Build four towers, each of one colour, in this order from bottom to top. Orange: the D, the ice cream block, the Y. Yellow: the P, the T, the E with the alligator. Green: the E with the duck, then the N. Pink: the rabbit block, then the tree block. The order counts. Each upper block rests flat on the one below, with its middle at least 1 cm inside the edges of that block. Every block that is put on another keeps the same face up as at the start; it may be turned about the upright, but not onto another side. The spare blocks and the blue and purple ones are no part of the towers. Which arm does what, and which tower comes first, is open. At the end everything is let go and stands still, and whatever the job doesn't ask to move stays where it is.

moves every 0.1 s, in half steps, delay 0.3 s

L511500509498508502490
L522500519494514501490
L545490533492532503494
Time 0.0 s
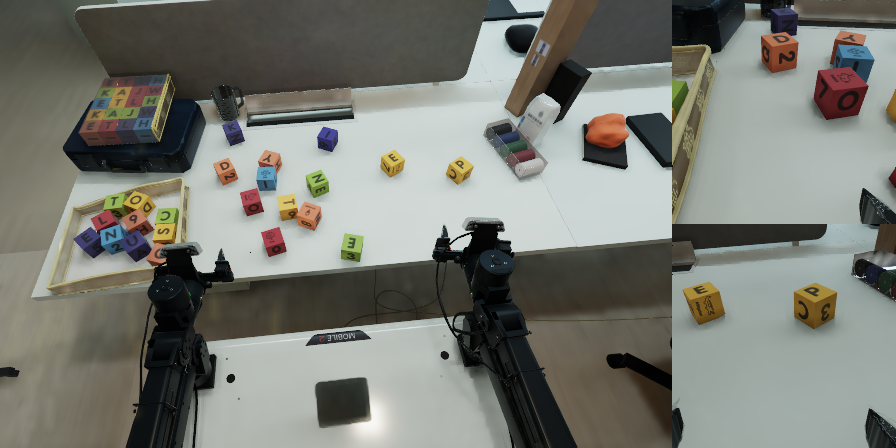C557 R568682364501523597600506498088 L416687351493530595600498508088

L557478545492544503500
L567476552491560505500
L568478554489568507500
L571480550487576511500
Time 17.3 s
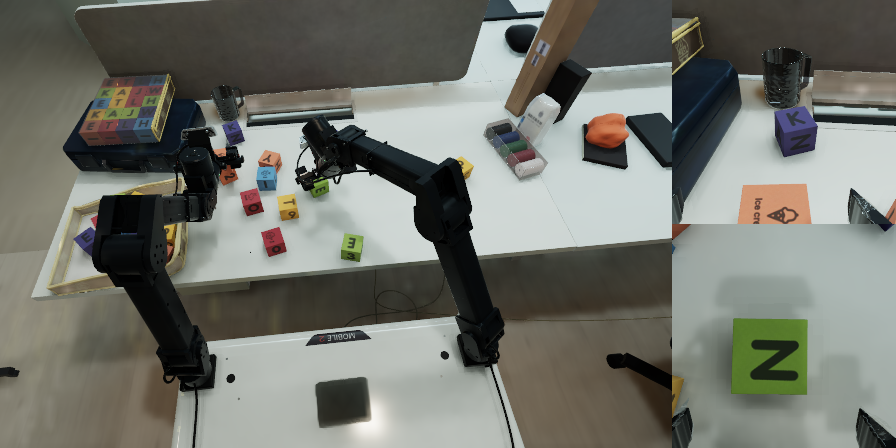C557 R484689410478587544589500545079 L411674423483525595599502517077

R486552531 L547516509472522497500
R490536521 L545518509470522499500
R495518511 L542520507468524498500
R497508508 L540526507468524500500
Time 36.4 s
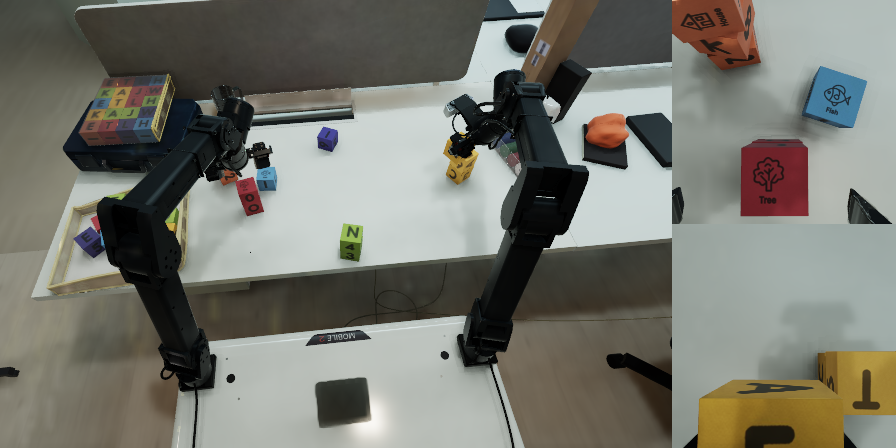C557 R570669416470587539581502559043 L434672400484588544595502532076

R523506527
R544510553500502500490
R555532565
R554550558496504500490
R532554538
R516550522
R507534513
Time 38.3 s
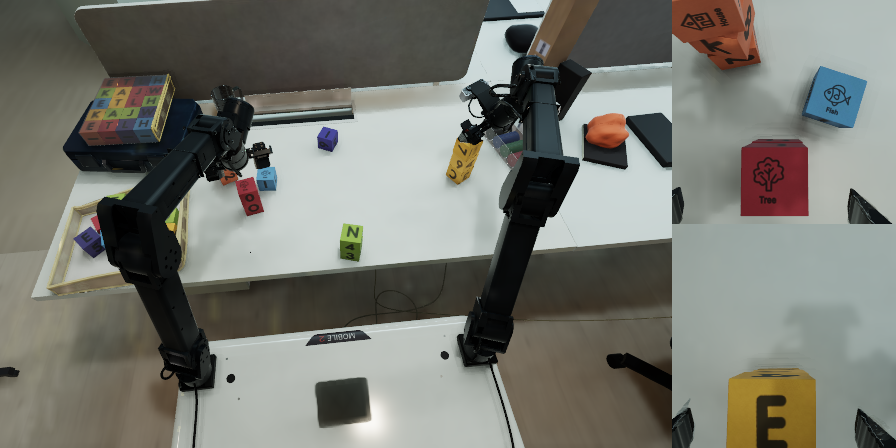C557 R582667429471586541582500558077 L434672400484588544595502532076

R501508490
R496510498
R498508500
R498508500
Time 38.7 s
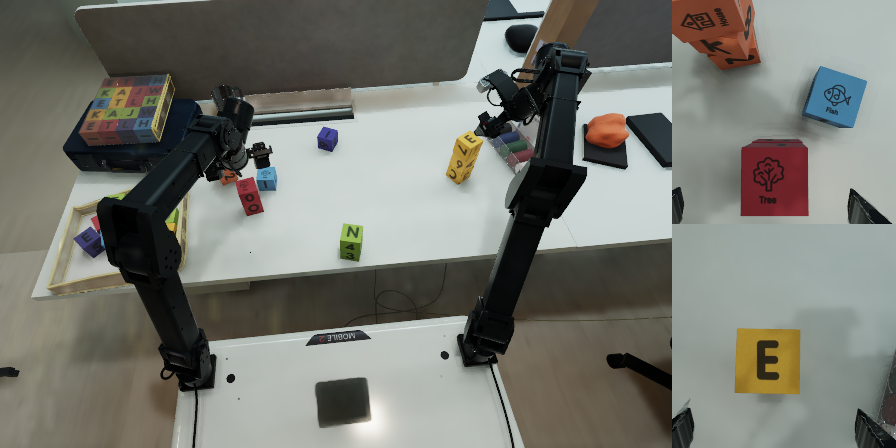C557 R587659424470587540581501559077 L434672400484588544595502532076

R498508500
R498508500
R500506500
hold
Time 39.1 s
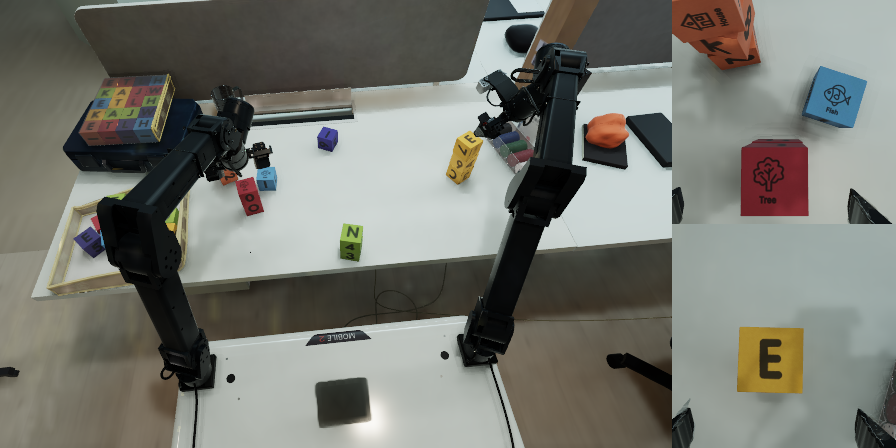C557 R587659424470587539581501559077 L434672400484588544595502532076

hold
hold
hold
hold
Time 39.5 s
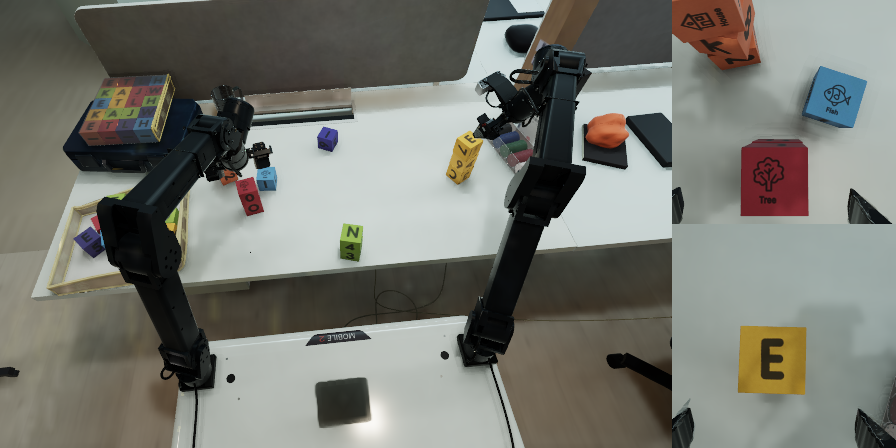C557 R587660424470587538581502559077 L434672400484588544595502532076

hold
hold
hold
hold
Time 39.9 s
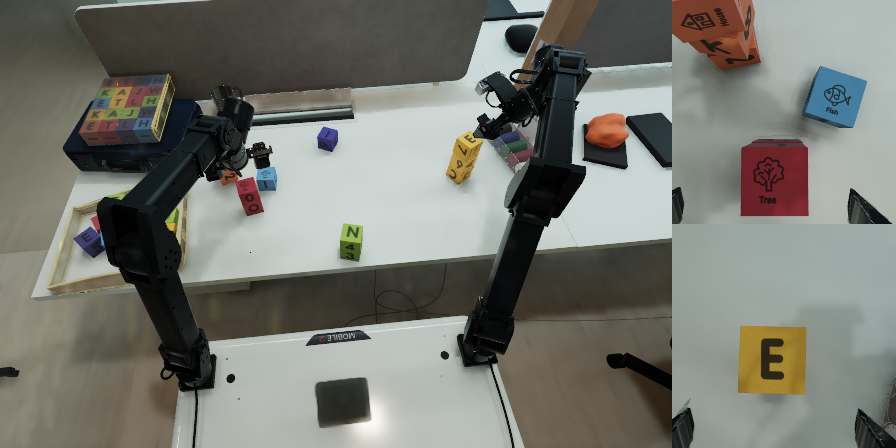C557 R587660424470587538581502559077 L434672400484588544595502532076

hold
hold
hold
hold
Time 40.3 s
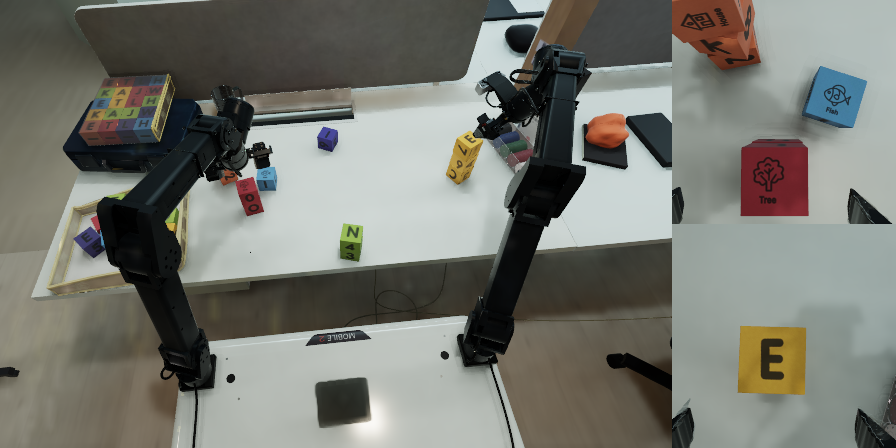C557 R587660424470587538581502559077 L434672400484588544595502532076

hold
hold
hold
hold
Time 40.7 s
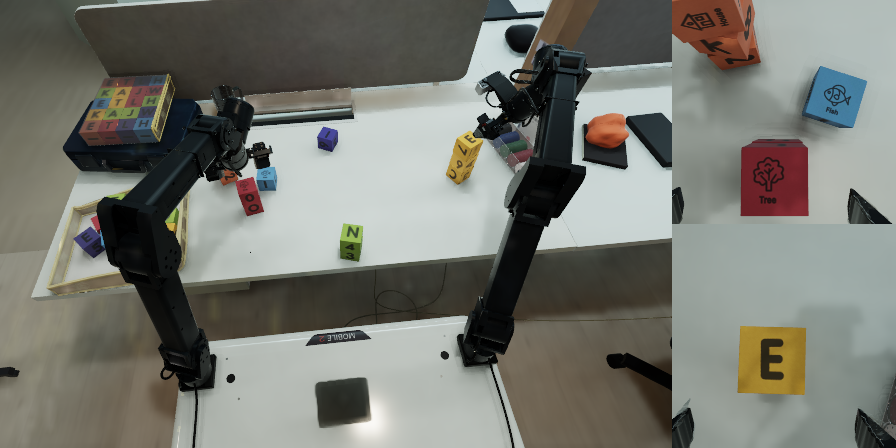C557 R587660424470587538581502559077 L434672400484588544595502532076

done
